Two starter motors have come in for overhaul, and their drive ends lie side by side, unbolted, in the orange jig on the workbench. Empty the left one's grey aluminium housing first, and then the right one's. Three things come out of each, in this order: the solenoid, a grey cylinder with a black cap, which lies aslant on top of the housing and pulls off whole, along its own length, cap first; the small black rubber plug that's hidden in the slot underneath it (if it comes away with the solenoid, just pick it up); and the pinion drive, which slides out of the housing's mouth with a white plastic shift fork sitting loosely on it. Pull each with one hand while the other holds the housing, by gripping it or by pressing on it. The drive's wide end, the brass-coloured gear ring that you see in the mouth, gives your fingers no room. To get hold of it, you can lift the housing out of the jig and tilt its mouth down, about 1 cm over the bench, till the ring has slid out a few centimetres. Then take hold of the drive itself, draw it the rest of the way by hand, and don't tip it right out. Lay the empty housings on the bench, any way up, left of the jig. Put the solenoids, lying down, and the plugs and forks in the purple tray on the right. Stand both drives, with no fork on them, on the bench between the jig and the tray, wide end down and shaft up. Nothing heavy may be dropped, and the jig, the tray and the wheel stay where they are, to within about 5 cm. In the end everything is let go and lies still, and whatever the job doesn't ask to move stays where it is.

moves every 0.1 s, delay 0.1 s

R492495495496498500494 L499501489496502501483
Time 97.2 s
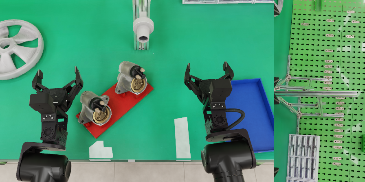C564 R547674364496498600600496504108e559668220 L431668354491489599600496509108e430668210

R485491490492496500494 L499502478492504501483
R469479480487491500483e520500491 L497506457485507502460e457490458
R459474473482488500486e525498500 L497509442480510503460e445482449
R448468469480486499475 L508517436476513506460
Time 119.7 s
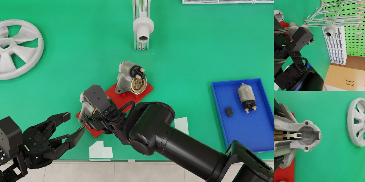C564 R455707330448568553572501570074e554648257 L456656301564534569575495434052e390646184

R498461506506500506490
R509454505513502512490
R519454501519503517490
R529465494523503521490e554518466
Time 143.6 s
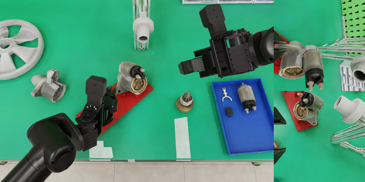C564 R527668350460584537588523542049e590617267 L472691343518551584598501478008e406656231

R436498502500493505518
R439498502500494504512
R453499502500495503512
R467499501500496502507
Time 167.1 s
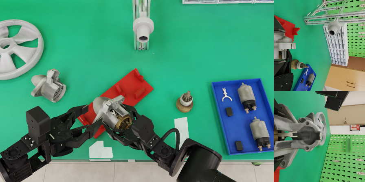C564 R472690321427522565566499575074e582658233 L465665311564534569575494434052e372625208

R497491500 L500502499
R498492501 L500502499
R499496501 L500502499
L500502500
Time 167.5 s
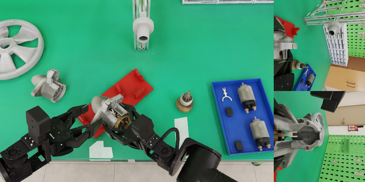C564 R471688320426520564566499575074e582658234 L465665311564534570575494434052e372625208

hold
hold
hold
L505505509500499500500
L511509518
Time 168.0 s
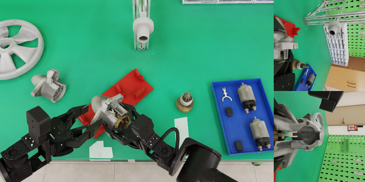C564 R471688321426520565566500575074e582658234 L465665311563534569575494434052e372625208

L519509525500499498500
L523508529
L520506523
L515503517
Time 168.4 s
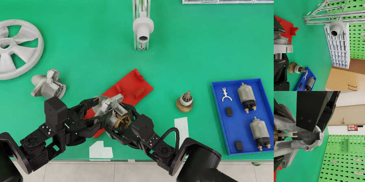C564 R471688321426520565566500575074e582658234 L472671320563534570576494435052e380638214

L508501508501500500460
L503499503500500500460
L500499500500500500460
L500499501500500500474
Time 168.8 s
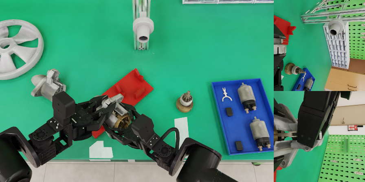C564 R471688321426520565566500575074e582658234 L474672323563534570576494435028e384642217

L500499501500500500474
L500499500500500500474
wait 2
R500500500500500500514
R500500500500500500509
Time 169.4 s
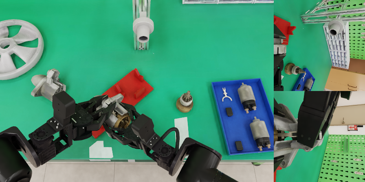C564 R471688321426520565566500575074e582658234 L474672323563534570576494435028e384642217

R500500500500500500507
R503510498 L502493502
R503509498 L501492502
R503507498 L501494502
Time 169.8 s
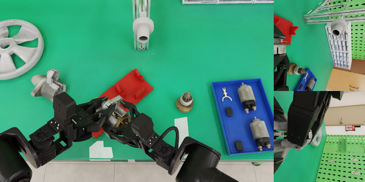C564 R470686321426518565566500575082e582658234 L474673323562535570576494435028e384642217

R502505499 L501495502
R506504494498500502500 L500497502
R511502489497501505500 L500498501
R517502484495501507500
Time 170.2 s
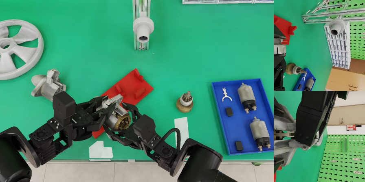C564 R472687320426518565566502575082e583658233 L474672323563535570576494435028e384642217

R521501481495501508500
R519501484496501507500
R515502487496500506500
R507500493498500503500
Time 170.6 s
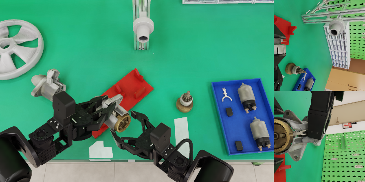C564 R479688313425515565566513574082e589658226 L474672323563535570576494435028e384642217

R503500498
R500498500
R501498501
R501498501
hold
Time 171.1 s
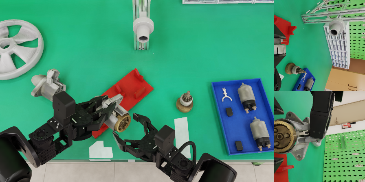C564 R480688312425514564566515574082e590658225 L474672323563534570576494435028e384642217

hold
hold
R500499501501500501460
R500498501501499501460
R499499500501499500460
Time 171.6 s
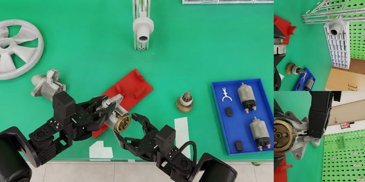C564 R480687312425513565566515574067e590658225 L474672323563534570576494435028e384642217

R499499500501500500460
R499499500500500500460
R499499500500500501460
R503499497
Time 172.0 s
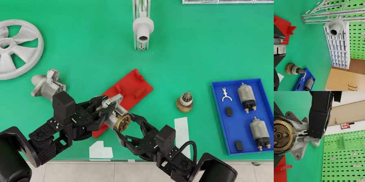C564 R480687312425513564566515574061e591658224 L474672323563534570576494435028e384642217

R507499494
R509499491
R510498491
R512498491501500501490
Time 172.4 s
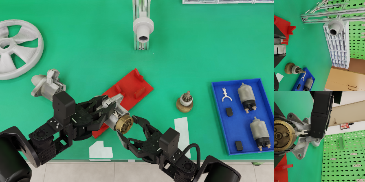C564 R483687310424513564565515574061e593657223 L475671323563534570576494435028e384642217

R513497490502500503490
R514496488503501505490 L492502506
R514495488505501507490 L484503513
R511494491506501508490 L472504522
